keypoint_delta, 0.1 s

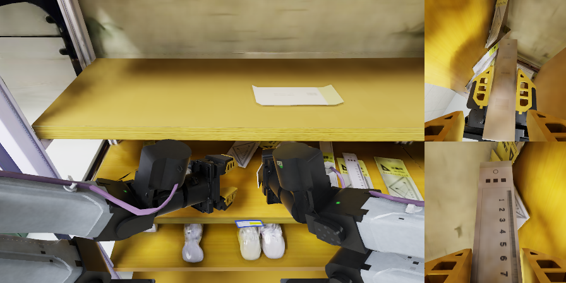R 127 420 406, -13 39 91, 6 92 -38, 34. L 37 402 351, 75 34 56, 1 -86 51, 45. Camera 526, -1 65 76, 100 1 0

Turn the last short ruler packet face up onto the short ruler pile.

R523509498496515493511494502 L469494482526489470511502478
